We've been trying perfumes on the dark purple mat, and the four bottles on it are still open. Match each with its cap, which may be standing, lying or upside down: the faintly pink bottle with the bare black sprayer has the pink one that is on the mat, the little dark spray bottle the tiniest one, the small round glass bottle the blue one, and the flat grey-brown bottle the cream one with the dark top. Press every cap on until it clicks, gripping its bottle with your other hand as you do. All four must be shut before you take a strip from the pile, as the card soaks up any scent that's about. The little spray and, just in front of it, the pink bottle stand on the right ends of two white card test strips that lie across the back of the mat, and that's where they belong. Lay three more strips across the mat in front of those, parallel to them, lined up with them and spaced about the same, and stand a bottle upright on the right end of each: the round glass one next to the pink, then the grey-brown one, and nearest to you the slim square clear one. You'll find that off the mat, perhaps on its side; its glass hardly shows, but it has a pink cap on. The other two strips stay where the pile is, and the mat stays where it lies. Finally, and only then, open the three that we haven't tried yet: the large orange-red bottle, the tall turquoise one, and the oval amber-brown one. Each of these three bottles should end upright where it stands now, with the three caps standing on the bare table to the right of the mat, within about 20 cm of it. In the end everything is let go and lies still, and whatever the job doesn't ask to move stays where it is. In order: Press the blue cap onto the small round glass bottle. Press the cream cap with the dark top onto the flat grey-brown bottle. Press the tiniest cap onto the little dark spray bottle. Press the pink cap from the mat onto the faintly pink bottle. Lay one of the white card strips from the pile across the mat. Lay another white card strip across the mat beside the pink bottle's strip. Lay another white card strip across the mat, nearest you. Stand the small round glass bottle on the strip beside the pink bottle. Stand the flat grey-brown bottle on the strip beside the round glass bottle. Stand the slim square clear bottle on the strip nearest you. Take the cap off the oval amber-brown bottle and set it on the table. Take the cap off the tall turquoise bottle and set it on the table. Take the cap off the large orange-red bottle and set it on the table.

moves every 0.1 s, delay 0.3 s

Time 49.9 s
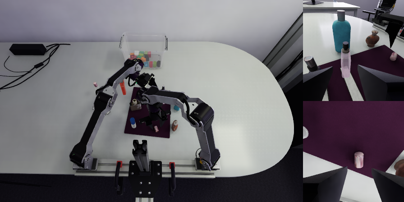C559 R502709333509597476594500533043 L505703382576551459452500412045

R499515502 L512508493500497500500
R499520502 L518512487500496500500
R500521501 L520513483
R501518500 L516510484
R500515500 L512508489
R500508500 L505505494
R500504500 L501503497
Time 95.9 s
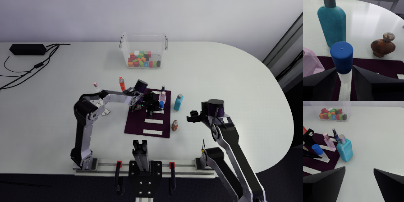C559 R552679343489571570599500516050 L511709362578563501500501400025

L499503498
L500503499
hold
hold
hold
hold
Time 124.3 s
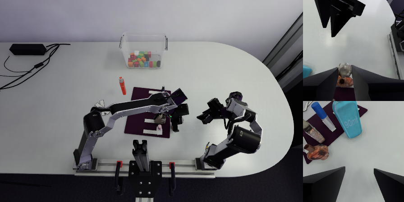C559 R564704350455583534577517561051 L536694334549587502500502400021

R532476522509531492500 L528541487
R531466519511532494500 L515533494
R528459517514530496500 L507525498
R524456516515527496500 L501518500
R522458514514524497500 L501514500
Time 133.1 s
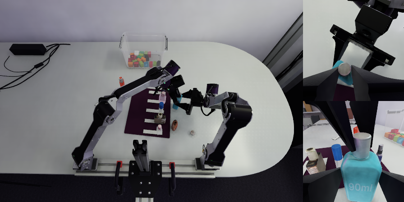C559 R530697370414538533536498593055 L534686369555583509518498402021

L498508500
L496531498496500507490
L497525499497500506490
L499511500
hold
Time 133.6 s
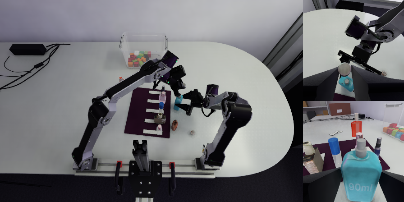C559 R532701370417543535538499592055 L536669370566574514517503402021

L500497500
L500498500
L500498500
hold
hold
hold
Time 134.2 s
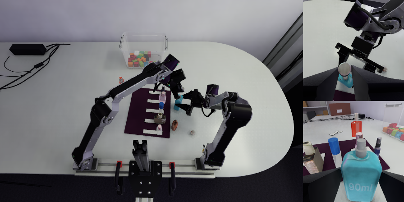C559 R532701370417543535538499592055 L536674370563577512517501401021

R500500500500500500520
R500500500500500500520
R500500500500500501517
R499497501
R499497502
R499497502
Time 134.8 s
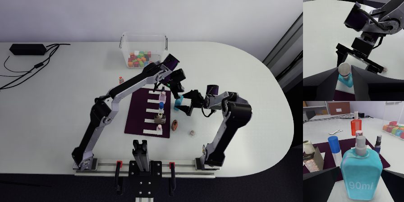C559 R532702370417544535539500592072 L536674370563577512517502401021

R499497501
R499498501
hold
R508497497
R516495493
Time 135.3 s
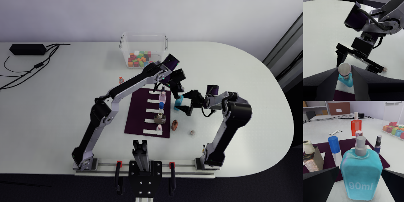C559 R532702370417543535539500592073 L536674370563577512517502401021

R530491489
R539487488
R536483495496507497477
R529481503492511494477
R526486507492516491487 L496504492500498500490
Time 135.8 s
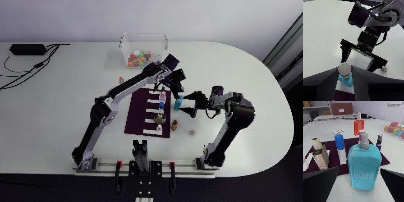C559 R539700366416543533536499593073 L536674370563577512517502401021

R526492508492520490500 L492507484499495500490
R530496507492523488500 L487517466498491501490
R532497506490525487500 L484523454499488501490
R534495506490526487500 L493536447499487502490
R534494506490526488500 L505546448498486502490
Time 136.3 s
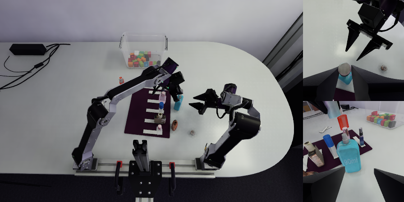C559 R552696367431558544559509580051 L534677367562577516523502403021

R535490506493528489500 L521553458498487502490
R535487505496530491500 L530559467498487503490
R535481503501530493500 L542554488498487503490
R534477501503530494500 L549548504498488504490
R534474497505531495500 L545535514499490502490
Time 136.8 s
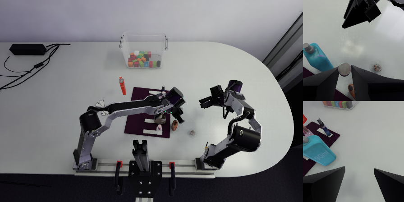C559 R570695370469578555591508540051 L536694349555578531548501413021

R534470496508532495500 L536529516499492501490
R531472495508528496500 L520528510499495501490
R526474495507523496500 L509527505
R518482497505516497500 L502523501
R511487498503510498500 L500519500
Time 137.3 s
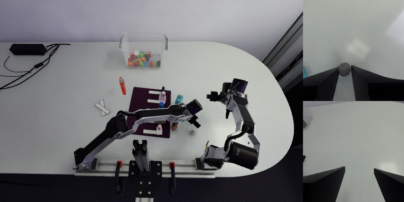C559 R587685369509576565599501485051 L553710351546580539563502422021

R505493499502505499500 L500511500
R502496500 L500506500
L500503500
hold
hold
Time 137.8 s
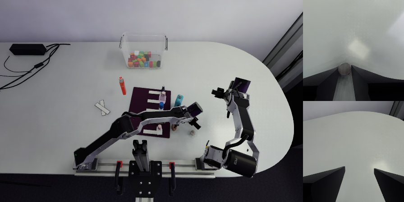C559 R593679368525571566594500465051 L555717352545580539563502423021

L500502500
hold
hold
hold
hold
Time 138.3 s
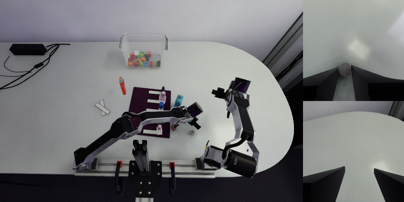C559 R594679368525571566593500464051 L555718352545580539564502423021

L500499500500500500518
L500499500500500500518
L500500500500500500515
hold
hold
hold
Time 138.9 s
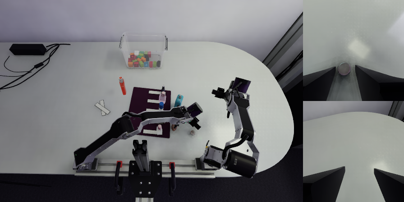C559 R594679368525571566593500464051 L555718352545580539564502423036

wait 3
L493495494
L486491488
L482474486500501499540
L484456488501503497540
L490435495502504495536
L494424500503505495518
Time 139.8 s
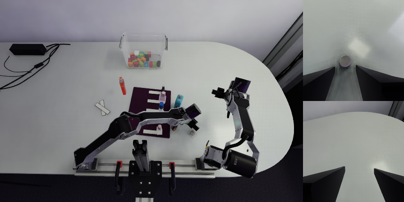C559 R594679368525571566593500464051 L551717349544581539564502423045

R491501502500497500500 L493419505503506494507
R483501504501494501500 L490419508503506493500
R465501509503489501500 L474430518503505492500
R451502512504485502500 L461443524503506493500
R438503514504480502500 L444466532503504494500
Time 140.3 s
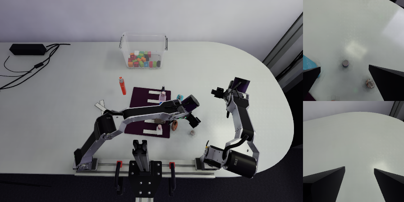C559 R592679368524571566594500466051 L546690347551578537558501418088

R432504515504478502500 L434484536503503495500
R430504515505477503500 L428496537502502496500
R429505515504477503500 L427498537502502496500
R429507513503477503500 L428496538502502496500
R429508513503477502500 L428496538502502496500
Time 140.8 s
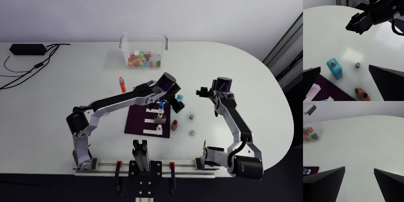C559 R569679375505566575600503491051 L526672357563571533547499412088

R430508513503478502500 L428497539503502496500
R429508514503477502500 L428499539503501496500
R430508514503477501500 L428500538502501496500
R431509513503478501500 L428501537501501496500
R430509513503478501500 L427501538500500496500
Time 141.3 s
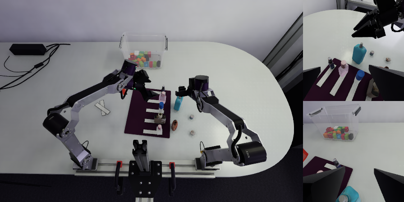C559 R537680382475559577596507526051 L496671373571565528538499407088

R431510513503477501500 L428501540501500496500
R431510513503478501500 L430509539501501496500
R433511514503479501500 L432517537501502496500
R431511514504478502500 L444539530499502496500
R432511514504478502500 L456556524499502495500
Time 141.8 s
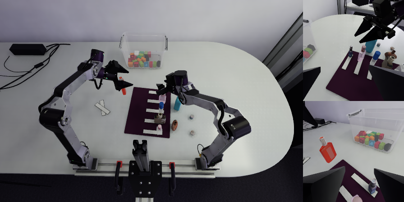C559 R505681389447552567581506559051 L465671388578558525530501405088

R433512514503479501500 L473564513498503495500
R433512514503479501500 L484565507497503496500
R440512512503481501500 L492547503498502498500
R447513511502484500500 L496532501499501498500
R464512507501489500500 L498514500
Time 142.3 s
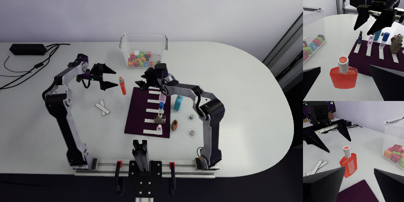C559 R474681395425545548555502583051 L445689399583552521523502403088

R476510504501492500500 L498506500
R489508502500496499500 L498501499
R496506501
R499503499
R500503499
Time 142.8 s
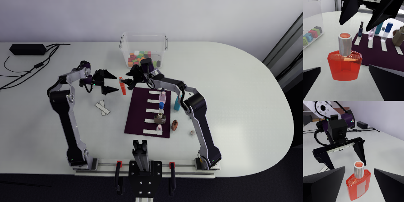C559 R455684399416542534538499593051 L444700400584551519522500402088

R500502499
R500503499
R500502499
hold
hold
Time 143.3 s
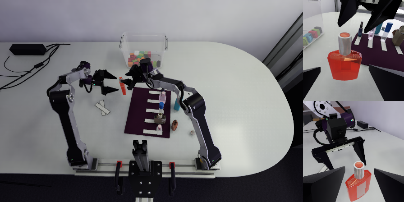C559 R455684400416543534537499593051 L444700399584550519521500402088

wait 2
R496504502 L507504502
R491509504 L513508503
R487514505 L518512503
R485516505 L522515502
R488514505 L519513501
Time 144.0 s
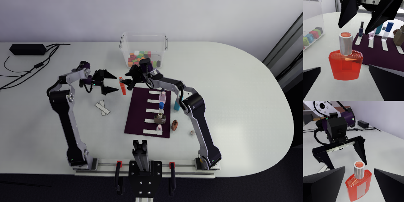C559 R454685400416543533537499593051 L444700400584550520522502402088

R491510505 L515511500
R495505504500501501460 L509507500499501501460
R498501502500501501460 L504504500499500501460
R500499502500501500463 L502502500499500500460
R499499500500500500478 L501502500499500501460
